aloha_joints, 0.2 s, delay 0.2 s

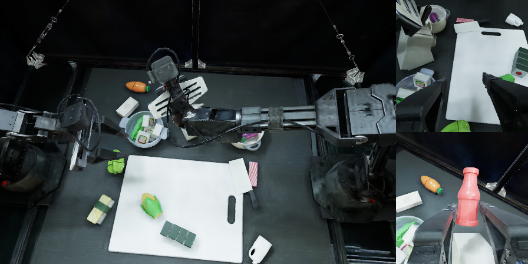R joints -6 23 -4 -70 56 84, 221 58 190, 82 35 -46, 48 -86 20, 29. L joints 5 -40 62 2 6 -3, 30 155 191, 6 -87 -49, -100 -9 4, 46. Camera -218 -26 787, 44 0 -90, 4 -100 2
[0.088, -0.692, 1.089, 0.029, 0.111, -0.060, 0.77, -0.108, 0.409, -0.063, -1.219, 0.980, 1.473, 0.48]

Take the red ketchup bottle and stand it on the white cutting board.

[0.028, -0.692, 0.989, -0.025, 0.284, -0.051, 0.77, 0.044, 0.355, 0.051, -1.398, 1.130, 1.612, 0.00]
